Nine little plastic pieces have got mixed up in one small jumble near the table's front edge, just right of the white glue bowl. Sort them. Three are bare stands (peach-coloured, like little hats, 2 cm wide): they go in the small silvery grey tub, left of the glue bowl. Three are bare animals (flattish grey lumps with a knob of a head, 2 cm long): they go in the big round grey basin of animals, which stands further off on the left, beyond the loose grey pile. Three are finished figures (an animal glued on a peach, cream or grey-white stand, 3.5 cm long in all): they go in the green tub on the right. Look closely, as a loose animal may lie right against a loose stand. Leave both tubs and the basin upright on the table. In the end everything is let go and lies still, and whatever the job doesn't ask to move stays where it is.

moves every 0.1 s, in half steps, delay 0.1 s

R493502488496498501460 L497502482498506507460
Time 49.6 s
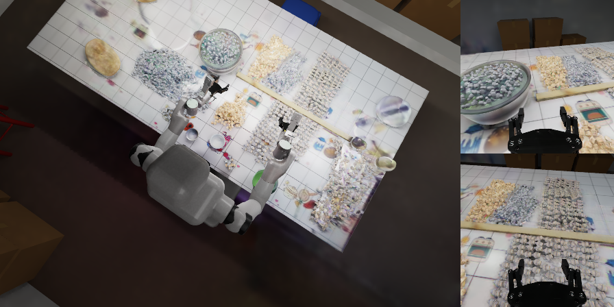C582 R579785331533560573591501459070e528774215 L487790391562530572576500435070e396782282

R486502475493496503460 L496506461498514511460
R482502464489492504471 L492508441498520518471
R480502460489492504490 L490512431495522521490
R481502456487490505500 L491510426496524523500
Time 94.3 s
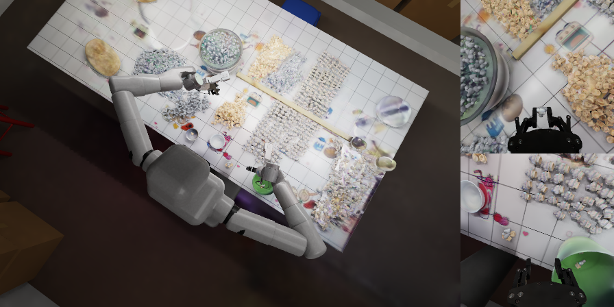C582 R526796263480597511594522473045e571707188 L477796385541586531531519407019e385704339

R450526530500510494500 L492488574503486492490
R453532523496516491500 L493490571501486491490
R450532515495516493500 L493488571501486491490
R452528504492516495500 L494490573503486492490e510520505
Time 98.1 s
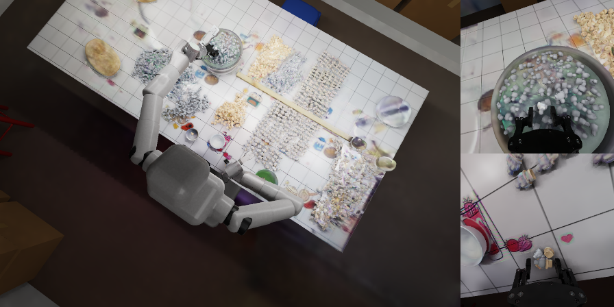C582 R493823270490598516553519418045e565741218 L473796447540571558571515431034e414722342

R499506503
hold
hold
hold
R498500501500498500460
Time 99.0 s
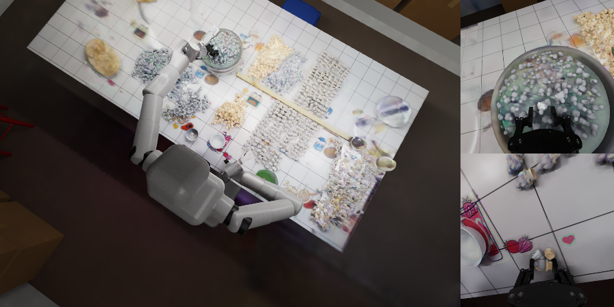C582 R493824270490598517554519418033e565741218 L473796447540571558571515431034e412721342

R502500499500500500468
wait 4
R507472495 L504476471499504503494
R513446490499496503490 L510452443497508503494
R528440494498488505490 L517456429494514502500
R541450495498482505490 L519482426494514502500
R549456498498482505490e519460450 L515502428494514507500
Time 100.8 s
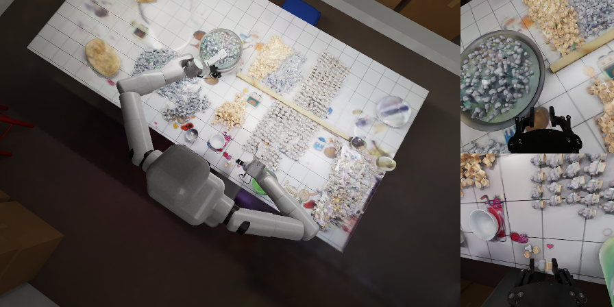C582 R511804270476595518579530446033e572721196 L479794407541581542552517416029e389711341

R560462479510486505490 L512508427497512508500
R563468469504494500490 L513508428497514508500
R562474461500498500490 L512508427497514508500
R557476459 L511508429497512508500
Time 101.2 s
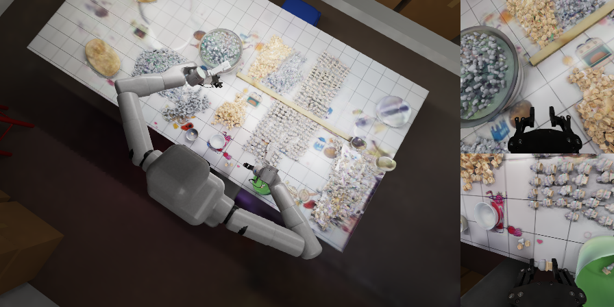C582 R521797265471593520582536456033e569712182 L481796393540584536543517412029e387711340

R557484454496502495490 L512508427497512508500
R557490448491504493490 L510510427497512508500
R551492448491506493490 L510510427497514508500e500512500
R553506454491508488490 L512510427497514508500e503514501
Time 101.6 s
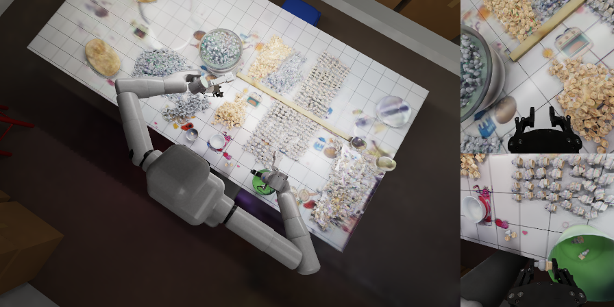C582 R532794255473595516583532454033e564705172 L483798379538587531535518408029e387711340

R554518456489508483490 L513512424495512508500
R547522454487506484490 L513512424495514508500
R530538471490502487490 L515510423497514508500
R516554485493500488490 L511510423497514508500
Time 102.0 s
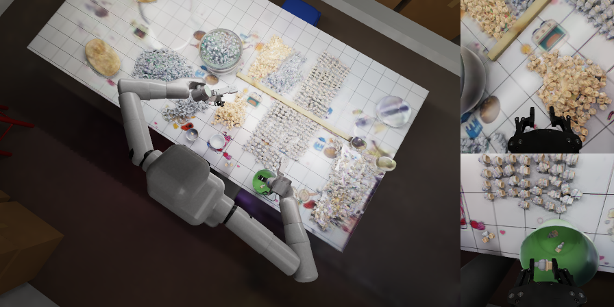C582 R542797247485598511584519448033e562703168 L485800365535590526526517405029e388712341

R505558492493498492490 L512512425497514508500
R500552496494496496490 L512512427497514508500
R500546500496496495490 L513512422495516510500
R497542499497496497490 L511512423495514508500
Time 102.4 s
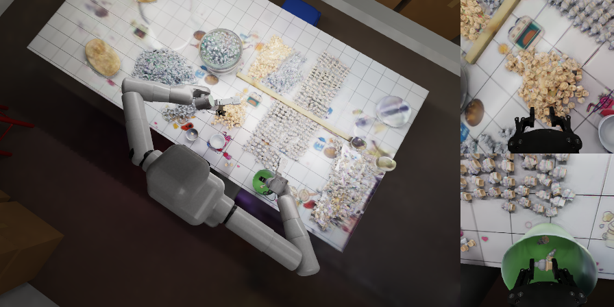C582 R545807246491599507585511449033e564706172 L487802351532592521516517403029e392713342

R497536499497494499490 L512512425497514508500
R497532499 L511512423497516508500
R496528501497496499490 L511512423495516508500
R497526499 L510512425495514510500
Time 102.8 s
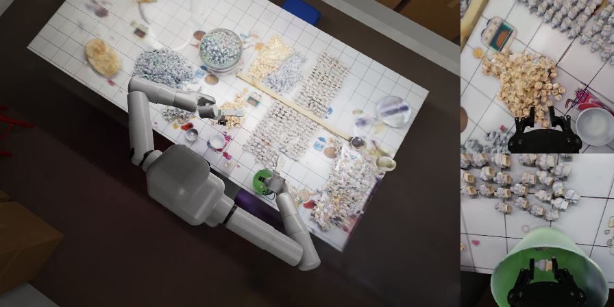C582 R545814246493600506587509452033e566709175 L489804336529594516506515401029e399714343

R496522501499496498490 L510512425497516510500e553488503
R498520501 L510512425497516508500e555484502
R496512500 L509510430498514507500
R497506499 L510510427497514508500
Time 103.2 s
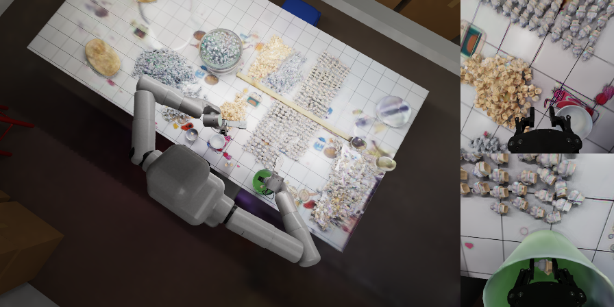C582 R545818246494600505588508453033e567711177 L491806322524596511496512401029e408713343

R497504499 L512510425497516508500
R498502501 L510512425497516510500
L509512424497516510500e567490489
L509512428497514508500e566488487
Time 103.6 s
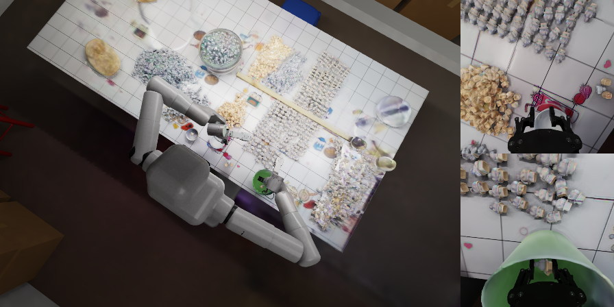C582 R545818246494600505588508453033e567711178 L493808307519598506486509401029e419714342

L511508434498514507500
L512510431497514510500
L512510431497514510500
L512514431498514507500
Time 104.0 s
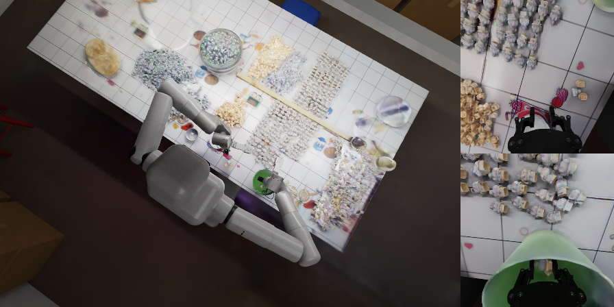C582 R545818246494600505588508453033e567711178 L495810293514599502476506403029e432713339

L509516430498514507500
L508518432497512508500e560506468
L506512459498508507500e541500478
L504512471500506506500
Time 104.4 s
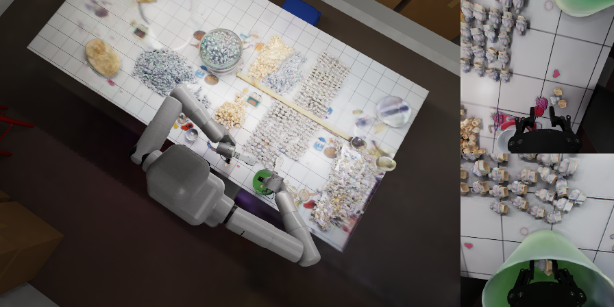C582 R545818246494600505588508453033e567711178 L497813280509600499468502405029e443715333

L504514473501506504500
L501516470500506504500
L501514476500504504500
L502512482500502504500
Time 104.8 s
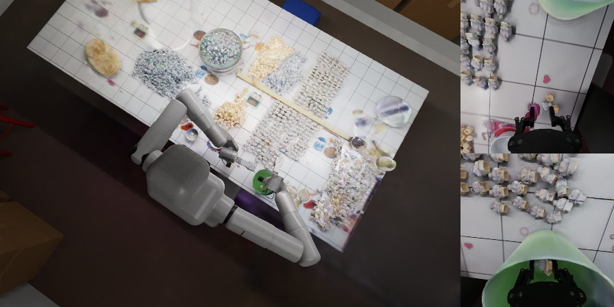C582 R545818246494600505588508453033e567711178 L498816274506600499464502407029e448716330

L501510485500502504500
L499510487501504504500
L499508487
L499508486500502504500e505520492
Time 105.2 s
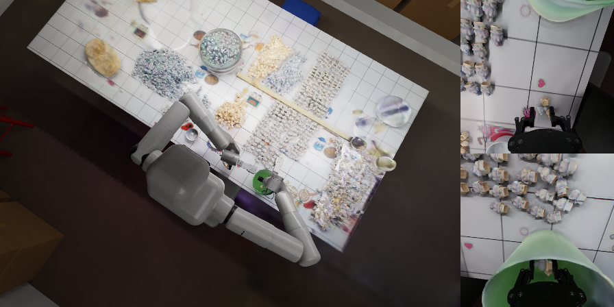C582 R545818246494600505588508453033e567711178 L498817271504600499462501407029e451718328

L499508487e504522494
L500504489
L500500496
hold
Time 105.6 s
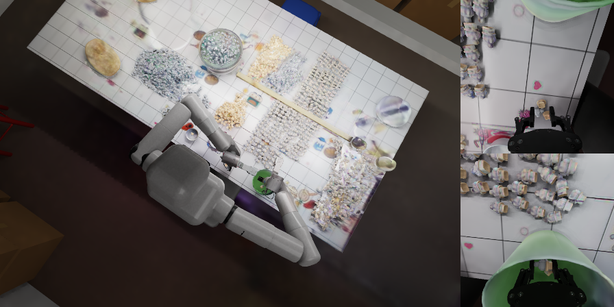C582 R545818246494600505588508453033e567711178 L498818270502600499462500408029e452721326

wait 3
R500500500500500500514 L500506500
R500500500500500500510 L502512499
R500500500500500500508 L499512498
L497514499
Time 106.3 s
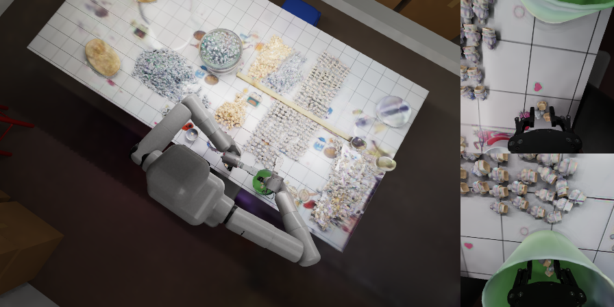C582 R545818246494600505588508453041e567711178 L499819269503600499462500408029e452722326

L500516500
L497512499
L497512499
L500514500
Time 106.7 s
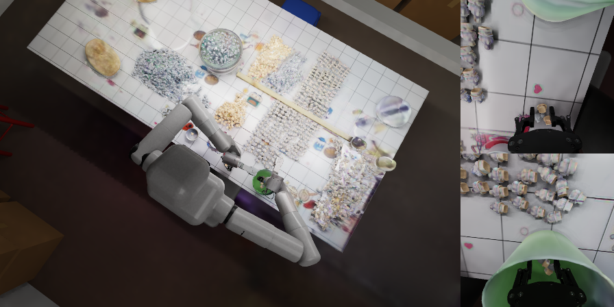C582 R545818246494600505588508453041e567711178 L499822269502600499462500408029e452723326

L499514498
L499512498e496518500
L497512499e494520500
L497508499
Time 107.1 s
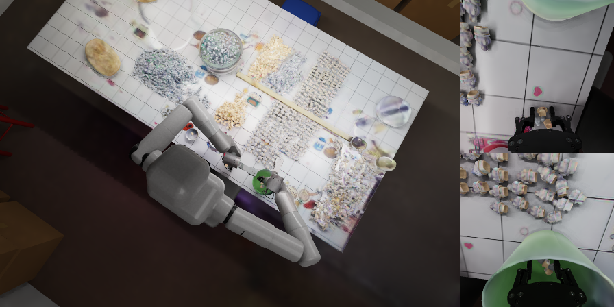C582 R545818246494600505588508453041e567711178 L499824269502600499462500408029e452725325

hold
hold
hold
L501500502500502500472
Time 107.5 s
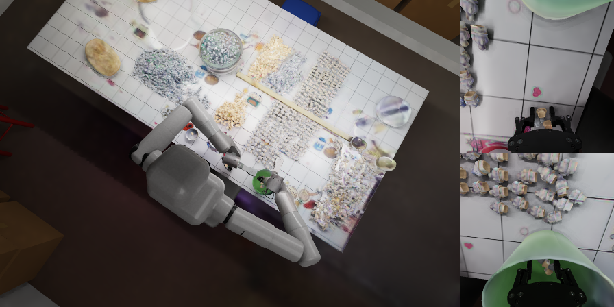C582 R545818246494600505588508453041e567711178 L498825269502600499462500408029e452727325

L501500502500502500472
L500500500500500500482
L500500500500500500488
L500500500500500500488
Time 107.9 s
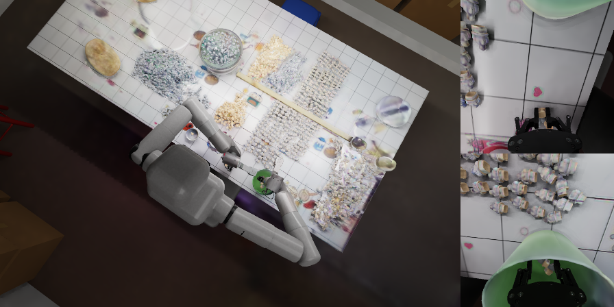C582 R545818246494600505588508453041e567711177 L498825269502600499461500408013e451726326

L500500500500500500488
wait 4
R499474498501500504500 L498476501
R499446496503500507500 L494452502
R504428500507500508500 L485442517499500496490
R506426500509500507500 L472446528498500494490
R507428497509500507500 L457462538496498495490
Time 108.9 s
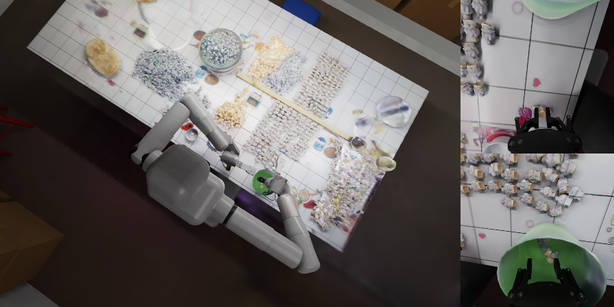C582 R544808245487599507588514454041e564706172 L496817271503600498462499408013e448721329

R506428498507500508500 L451474540
R506428498507502506500 L446486543497496499490e438468535
R506428500508502505500 L444492543e439466530
R506456500505500502500 L442496548500496500490
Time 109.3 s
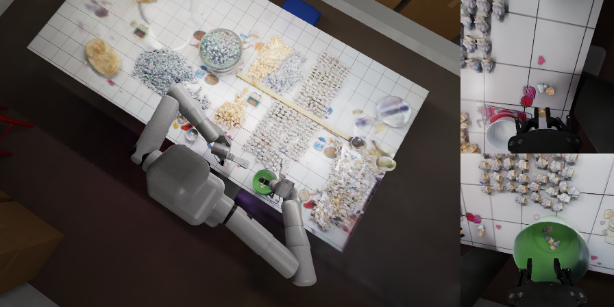C582 R543795244481598511586522454041e559701164 L486812278505600495463497407013e436716337

R509484501 L441496547
R503496501 L439498543498494501490
L441498542498494501490e429470517
L439498543500494500490e430464512
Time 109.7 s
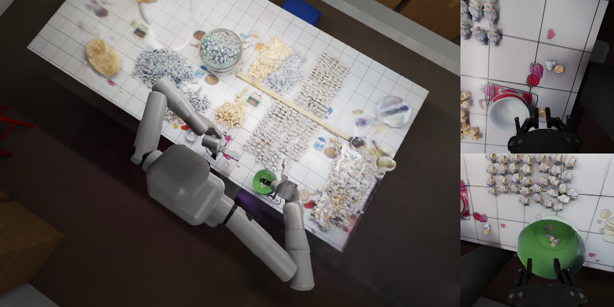C582 R544791244480597512586523455041e557699162 L475812287505600494466496406013e421713341

Re501488502 L441494547502494499490
Re501486502 L439496543500494500490
R497504493 L441496542500494500490
L441496540500492500490e423474496
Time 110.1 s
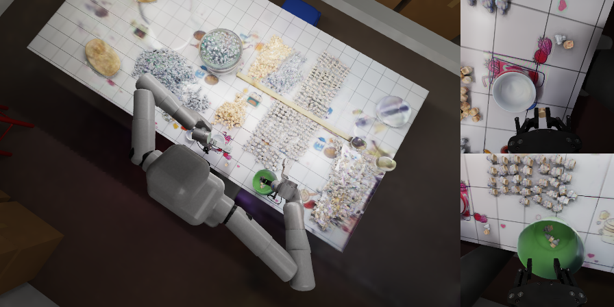C582 R544791244480597513586523455041e557698163 L464811296506600495469497405013e406708343

L439496541501492502490e423472489
L439496543501492502490
L441496540501490502490
L441498540503490501490
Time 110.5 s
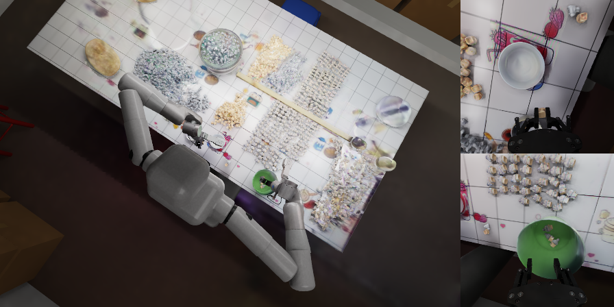C582 R544791244481597513586523455041e557698162 L452811304506600495474497403013e390705341

L442500540503490501490
L464500523501492502490
L471506520501494502490e454514481
L470514522500494500490e453520479
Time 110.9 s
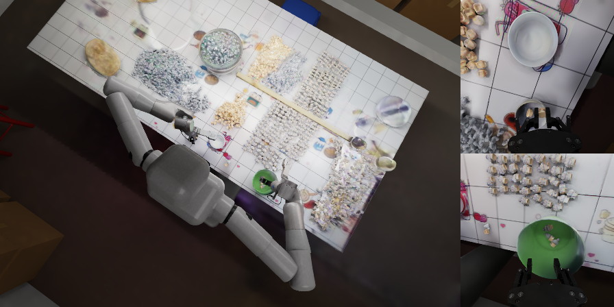C582 R544791244481597513586523455041e557698162 L443811311505600497479498402013e377704337

L467518519500492500490
L478510511
Re501488504 L487512505
Re501488504 L492516507
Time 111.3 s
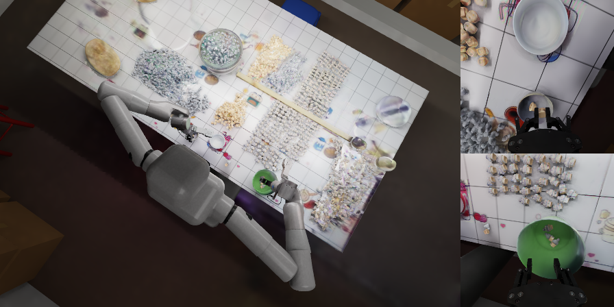C582 R544790244481597513586523455041e557698163 L438814314505600498482499402013e371706333

R498504494 L490520506e490520495
L489518504499498503490e487522494
L490514502
L493514505
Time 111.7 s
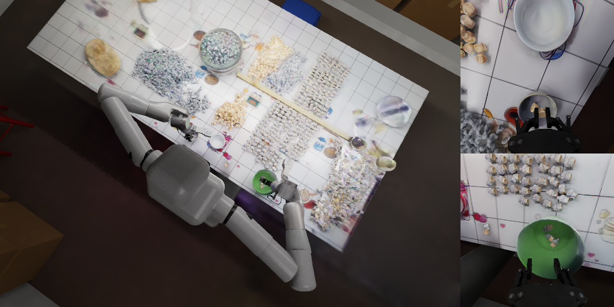C582 R544791244481597513586523455041e557697163 L436817315505600498483498401013e369709333

L493514505
L493512503
L496508500
L497504499e492510497
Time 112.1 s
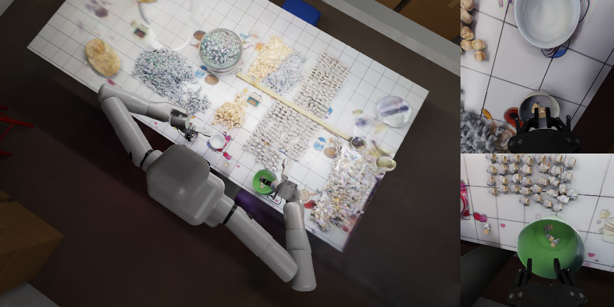C582 R544791244481597512586523455041e557696163 L436819316505600498483498401013e369710333

Le492510497
hold
hold
hold
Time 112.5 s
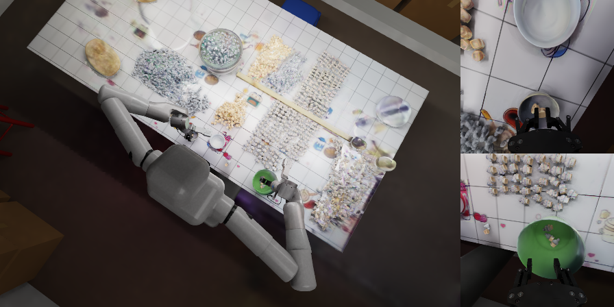C582 R544791244481597513586523455041e558696163 L435820316505600497483498401013e368711332

L501500502500498500514
L501500502500498500508
L501500502500500500506
hold
hold
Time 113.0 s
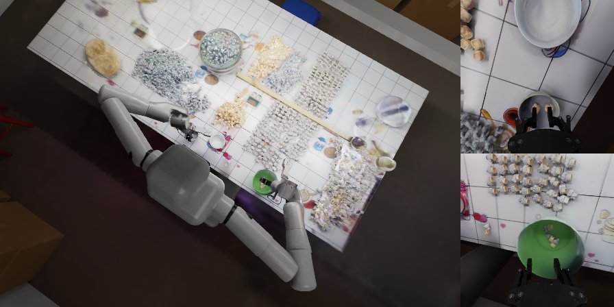C582 R544791244481597513586523455041e558696163 L435819316505600497484498401021e368711332

hold
L508474493499496498500
L518450485499494498500
L537450475499496496500
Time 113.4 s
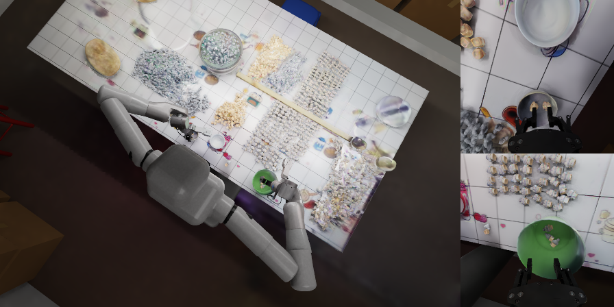C582 R544791244481597513586523455041e558696163 L436817315504600497486497401021e368711332

L549464466498498494500
L554484457
L555496453497502497500e577496537
L556500450e587494537
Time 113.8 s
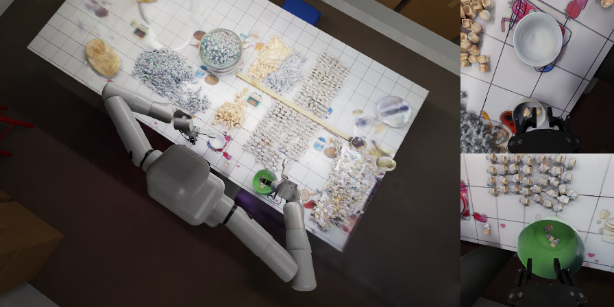C582 R544791244481597513586523455041e558696163 L445811308507600495489496401021e375711335

L553502460500500500500
L554502457499498498500
L555504453
L555502453500498500500
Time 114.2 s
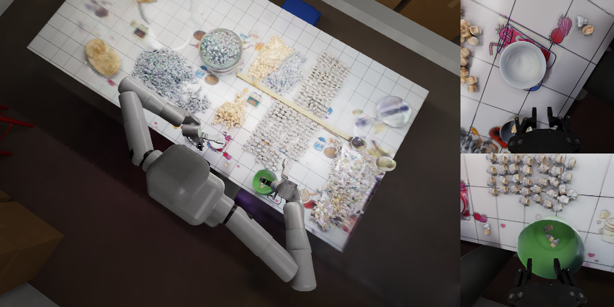C582 R544791244481597513586523455041e558696163 L455811299508600494491495401021e391711341

L555502453500496500500
L555502453500496500500
L555504453501496502500
L555504453501494502500
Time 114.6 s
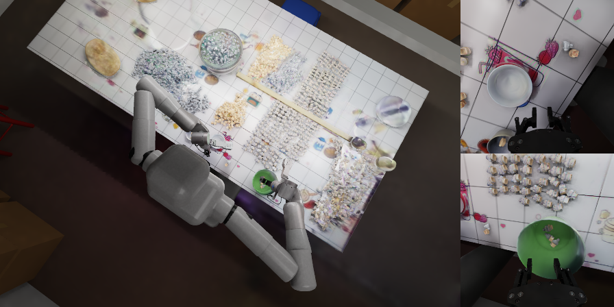C582 R544791244481597513586523455041e558696163 L466811290507600494495495400021e409714343

L556504450503494501500
L554506451503494501500
L553508449501494502500
L533506470
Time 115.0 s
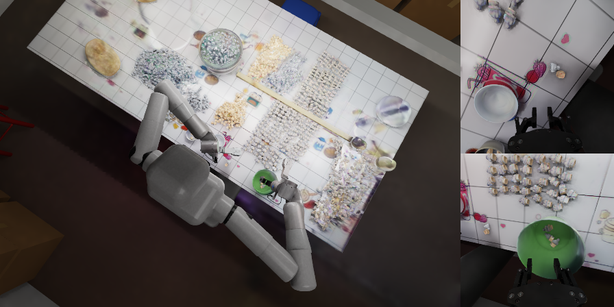C582 R544791244481597513586523455041e558696163 L476813281505600496501496400021e426717340

L528508474502496499500
L530512473503494501500
L530512467
L519508482501498502500
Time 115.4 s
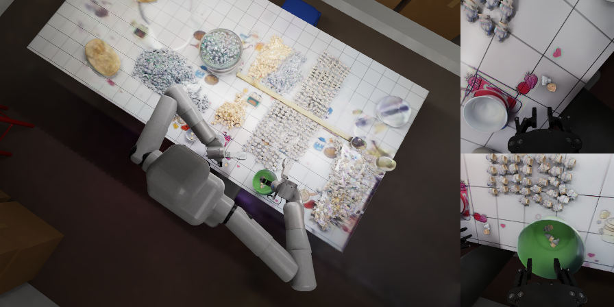C582 R544791244481597513586523455041e558696163 L482814275504600498504497400021e435720337

L514508486
L516510487501498502500
L516510485
L515508488500498500500
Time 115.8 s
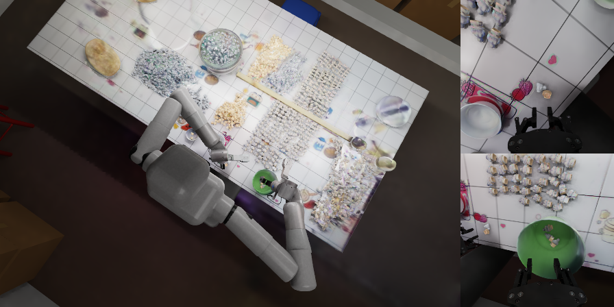C582 R544791244481597513586523455041e558696163 L485816273503600498505498400021e440722334

L511506489500496500500e509522490
L511506489e509522490
L509508486501498502500
L508506488
